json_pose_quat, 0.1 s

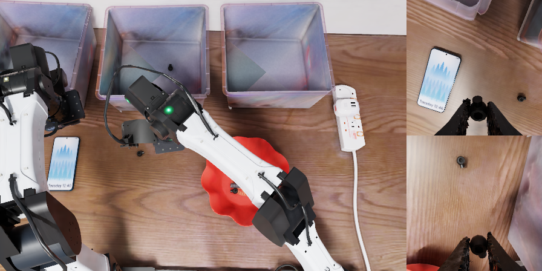R 343 139 146, 20 18 -96, 96 17 23, 14. L 369 358 180, 21 4 -98, 33 -94 3, 14. Camera 57 45 914, 35 0 -94, 2 -100 1
{"right": {"position": [0.343, 0.139, 0.146], "rotation": [0.019, 0.629, 0.766, 0.133], "gripper": 0.014}, "left": {"position": [0.369, 0.358, 0.180], "rotation": [0.001, -0.980, -0.166, -0.108], "gripper": 0.014}}

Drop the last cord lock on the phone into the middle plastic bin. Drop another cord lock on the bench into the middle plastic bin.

{"right": {"position": [0.376, 0.129, 0.175], "rotation": [0.022, 0.692, 0.699, 0.182], "gripper": 0.000}, "left": {"position": [0.397, 0.339, 0.185], "rotation": [-0.004, -0.983, -0.142, -0.118], "gripper": 0.000}}
